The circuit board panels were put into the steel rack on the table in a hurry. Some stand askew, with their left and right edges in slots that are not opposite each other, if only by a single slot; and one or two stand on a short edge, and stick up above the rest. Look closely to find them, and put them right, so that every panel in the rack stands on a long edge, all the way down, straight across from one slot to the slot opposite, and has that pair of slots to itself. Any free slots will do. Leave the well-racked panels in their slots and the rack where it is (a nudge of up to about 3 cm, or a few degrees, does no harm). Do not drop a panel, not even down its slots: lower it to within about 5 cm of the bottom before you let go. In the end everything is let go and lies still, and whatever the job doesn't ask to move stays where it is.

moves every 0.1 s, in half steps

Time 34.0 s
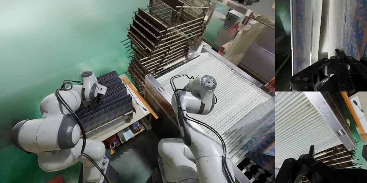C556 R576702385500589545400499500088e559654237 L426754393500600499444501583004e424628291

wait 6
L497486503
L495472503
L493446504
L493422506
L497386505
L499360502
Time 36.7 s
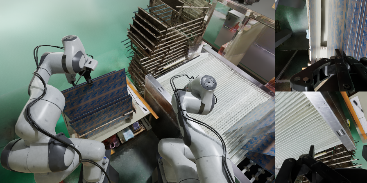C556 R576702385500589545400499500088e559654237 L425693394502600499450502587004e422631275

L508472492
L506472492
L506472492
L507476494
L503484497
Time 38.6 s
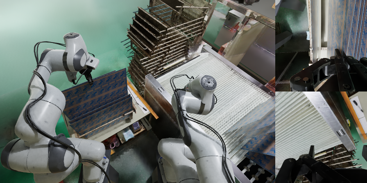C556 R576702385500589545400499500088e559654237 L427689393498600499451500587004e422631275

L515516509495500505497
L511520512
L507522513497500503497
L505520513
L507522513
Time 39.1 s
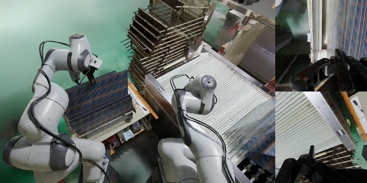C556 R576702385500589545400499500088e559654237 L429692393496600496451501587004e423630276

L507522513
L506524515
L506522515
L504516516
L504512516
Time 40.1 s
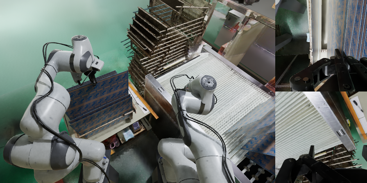C556 R576702385500589545400499500088e559654237 L430695395496600497451501587004e423630277

L499504504
hold
hold
hold
hold
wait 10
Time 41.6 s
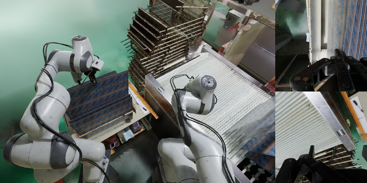C556 R576702385500589545400499500088e559654237 L430695395496600497451501587004e423630278

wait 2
L504508501
L507514502498498500497
L509522504
L510530506
L511534510
L511536512
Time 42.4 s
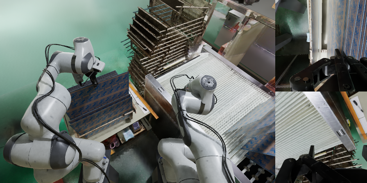C556 R576702385500589545400499500088e559654237 L431698395496600496450501587004e422630278

L509536510
L506538509
L501540506
L497542505501500498497
L492548500
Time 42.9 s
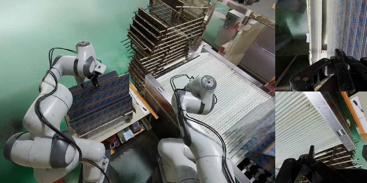C556 R576702385500589545400499500088e559654237 L431704395496600496450501587004e422630278

L487554497503500495497
L482564492503500495497
L476570487504502493497
L478576485504502493497
L480580485505502495497
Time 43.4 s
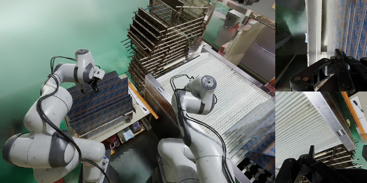C556 R576702385500589545400499500088e559654237 L428716395498600497449502586004e422630278

L484588487505502495497
L489594490503504497497
L492582492
L492580494
L491578498
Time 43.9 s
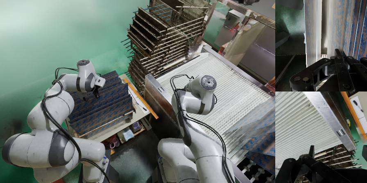C556 R576702385500589545400499500088e559654237 L428732393500600499450501586004e421630279

L491572498
L491566498
L491560496501502498497
L493556496
L493554496
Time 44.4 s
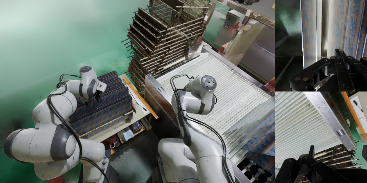C556 R576702385500589545400499500088e559654237 L428743392500600499450500586004e422629283

L495548495
L495536497
L495532497
L495528497
L495526495
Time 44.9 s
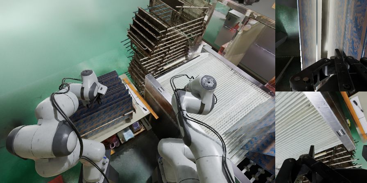C556 R576702385500589545400499500088e559654237 L428749392500600500450500586004e422628286

L495522495
L497522495
L497522495
L497524495
L497522495
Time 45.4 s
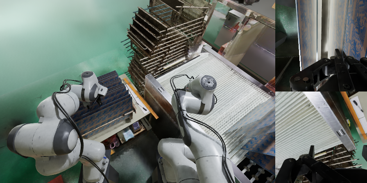C556 R576702385500589545400499500088e559654237 L428752391500600500450500587004e422628287

L497518495500502500514
L497512497500502500510
L497508497500502500509
L496510493
L496510493
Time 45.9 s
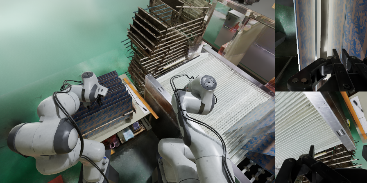C556 R576702385500589545400499500088e559654237 L428752392500600501450499587013e422628288

L496510491
L496510493
L496508493
L495506497
L496504499
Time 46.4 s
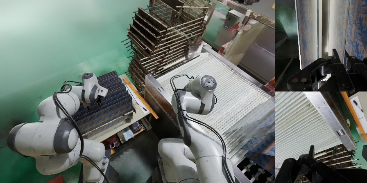C556 R576702385500589545400499500088e559654237 L428753391500600500451500587013e422628288

hold
hold
hold
hold
hold
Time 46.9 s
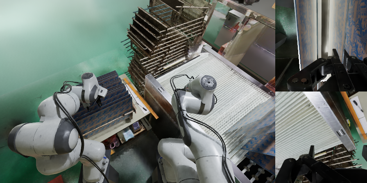C556 R576702385500589545400499500088e559654237 L427753391499600500451499587013e423628287

hold
L502486501
L502474501
L502450501
L500428500
L494418510498500499507
L486416518498500499507
L473434540498502499505
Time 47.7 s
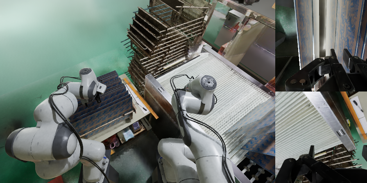C556 R576702385500589545400499500088e559654237 L426744394500600502451498587021e422629284

L461454559496504499500
L459474560493506498500
L455486567491506498500
L457494567491506498500
L462494563491504498500
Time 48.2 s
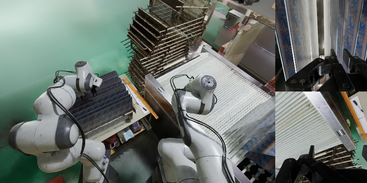C556 R576702385500589545400499500088e559654237 L420739404500600503454497589021e422628291

L467498556491504498500
L471500549492504500500
L476500537492502500500
L484508525492502500500
L489512513493500498500
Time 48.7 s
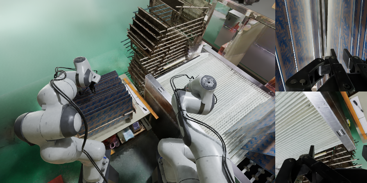C556 R576702385500589545400499500088e559654237 L416740412500600502456498590021e423628300

L492514508493500498500
L493510506
L493510506
L494512508
L494514508
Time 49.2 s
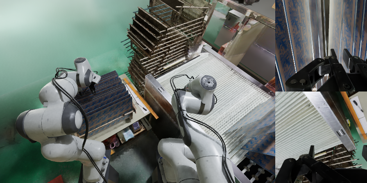C556 R576702385500589545400499500088e559654237 L416743411500600500457500590021e423628302

L494512508
L494508508
L495502505
L495500505
L495498505
L495498505
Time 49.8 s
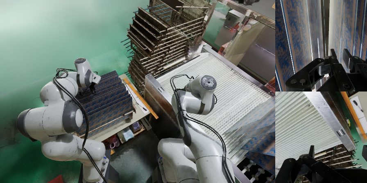C556 R576702385500589545400499500088e559654237 L415744412500600500456500590021e423628304

L495498505
L500498506
L503500505
L505500503
L506500500
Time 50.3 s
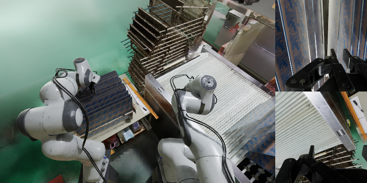C556 R576702385500589545400499500088e559654237 L414744413501600500456500590021e423628304

hold
hold
hold
L499498496
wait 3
L501506498
L501514498
L502522500
L502530500
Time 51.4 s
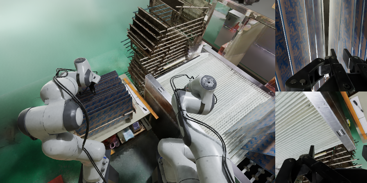C556 R576702385500589545400499500088e559654237 L415745412501600499456501590021e423628306

L500540502
L500546506
L498548509
L498548507
L497536505504500501480
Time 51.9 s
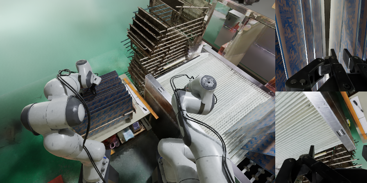C556 R576702385500589545400499500088e559654237 L415751413500600497456503590019e423628310

L499524504504502501480
L500514502504502501483
L500508502506502500493
L500506502
L500506502
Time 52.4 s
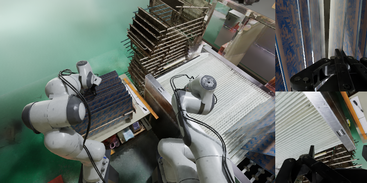C556 R576702385500589545400499500088e559654237 L414753414500600498455502589004e423629311

L502506500
L503508497
L503506495
L504506493
L502506493
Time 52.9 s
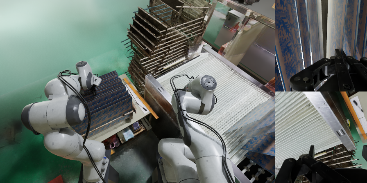C556 R576702385500589545400499500088e559654237 L414753414500600500456500590004e423629310

L501494496
L499482496
L498458499
L494434500
L494400500
L492368502
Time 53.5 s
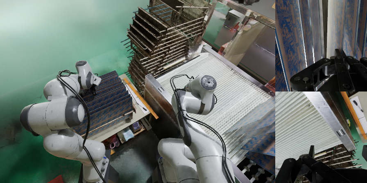C556 R576702385500589545400499500088e559654237 L415750414501600500456501590004e423628308

L491338504
L491322504
L490358502
L488356501
L490354501
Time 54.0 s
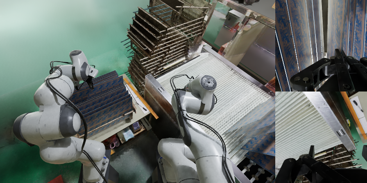C556 R576702385500589545400499500088e559654237 L415729414502600500457501590004e422628299

L490338501
L488324503
L488358503497498505497
L488364501497496505497
L487368499497496505497
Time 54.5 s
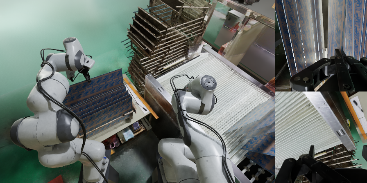C556 R576702385500589545400499500088e559654237 L415708414503600500458501591004e422628295

L490374501498494507497
L492376502500492506497
L494398501500488506497
L496416501499484504497
L496438499497484505497
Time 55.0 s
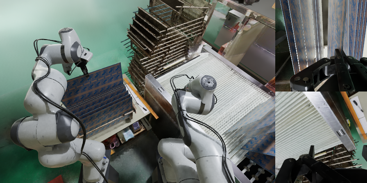C556 R576702385500589545400499500088e559654237 L415695415503600500455501590004e422628295

L493450498497488505497
L493458498497490505497
L494460500497492505497
L494460500497492505497
L494460500499492504497
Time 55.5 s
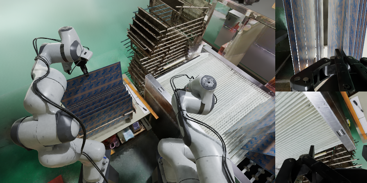C556 R576702385500589545400499500088e559654237 L415694414502600499453502588004e422628295

L492464502499494504497
L491472504499496504497
L491484504
L493496504
L495504503
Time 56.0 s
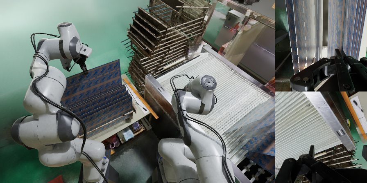C556 R576702385500589545400499500088e559654237 L414689415500600499451501587004e422628296

L496506501
L498504499
hold
hold
hold
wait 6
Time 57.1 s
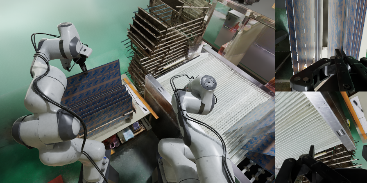C556 R576702385500589545400499500088e559654237 L414690415500600499451501587004e422628297

hold
hold
hold
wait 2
L511506501499500502497
L518508506
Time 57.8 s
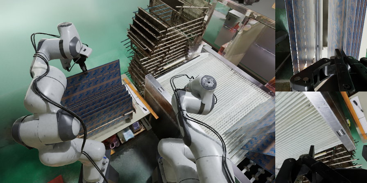C556 R576702385500589545400499500088e559654237 L414689415500600499451501587004e422628296

L518508506497502503497
L517512508
L513516509
L511520512497498505497
L511524512
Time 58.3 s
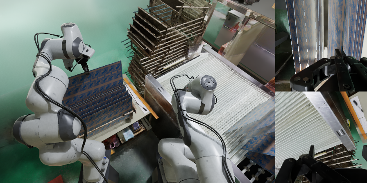C556 R576702385500589545400499500088e559654237 L417691415499600498453502588004e423628297

L509524512
L507522513
L505518513
L503512514500494502497
L503508512500494502497
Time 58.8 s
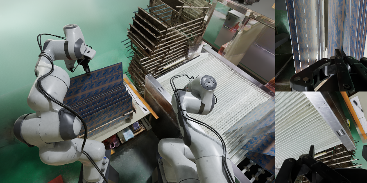C556 R576702385500589545400499500088e559654237 L418693415499600496454503589004e423627298

L503506512502494501497
L503506512502494501497
L503506512
L502506510
L504506507
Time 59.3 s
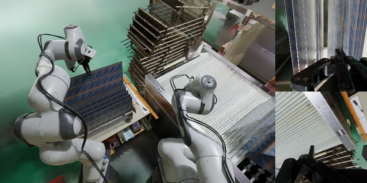C556 R576702385500589545400499500088e559654237 L418694416499600497452502588004e423627298

L503504505
hold
hold
L496498499
L496498499
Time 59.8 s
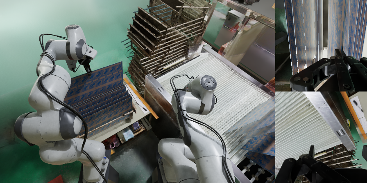C556 R576702385500589545400499500088e559654237 L418694417498600497451501587004e423628299

L498498499
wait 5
L500504500
L500512500498502500497
L502520501
L507528502
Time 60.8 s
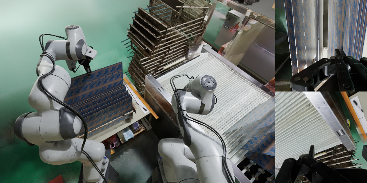C556 R576702385500589545400499500088e559654237 L418695417498600497452502587004e423628299

L507534504
L508538506
L508540506
L505540505
L500540500500500498497
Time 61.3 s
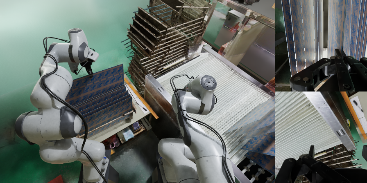C556 R576702385500589545400499500088e559654237 L419701417498600497452502588004e423628299

L495542497
L490548494501500496497
L487554491
L482564486502500493497
L479572483504500493497
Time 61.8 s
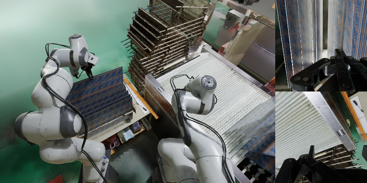C556 R576702385500589545400499500088e559654237 L417709417499600498451501587004e423628300

L481580480504500493497
L484582479504500491497
L491588480504502493497
L496592483502502493497
L500582485502502493497
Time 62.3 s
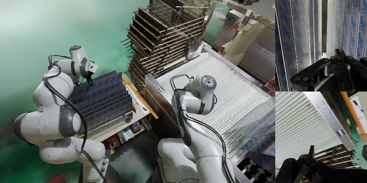C556 R576702385500589545400499500088e559654237 L414725415500600500452500588004e422628300

L501580489500500494497
L500580492500500494497
L498574492500500494497
L500568492500500494497
L499562490500500494497
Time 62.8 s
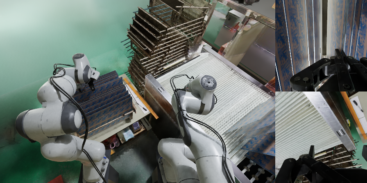C556 R576702385500589545400499500088e559654237 L415738414500600500452500588004e422628303

L501558489
L501554489
L501548489
L500536492
L500530492
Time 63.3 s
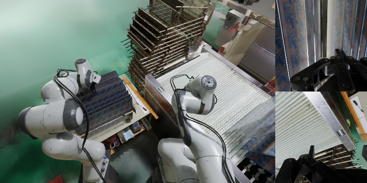C556 R576702385500589545400499500088e559654237 L415746414500600501452500588004e423628306

L500526492
L500526492
L500522492
L500522492
L500522492
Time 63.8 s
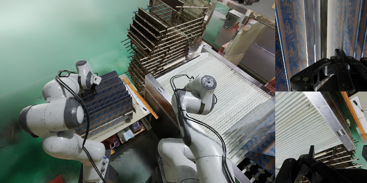C556 R576702385500589545400499500088e559654237 L415750413500600501452499588004e423628307

L500524492
L500522492
L500516492499500496514
L500512492499500496510
L500508492499500496509
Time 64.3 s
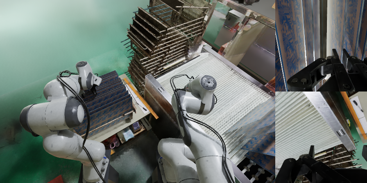C556 R576702385500589545400499500088e559654237 L415751414500600502452499588015e423628308

L501510487
L501510487
L501510487
L499510488
L499508488
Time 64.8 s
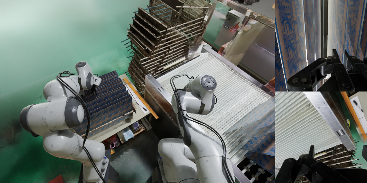C556 R576702385500589545400499500088e559654237 L415752413502600501452500588014e423628308

L500506492
L501502498
hold
hold
hold
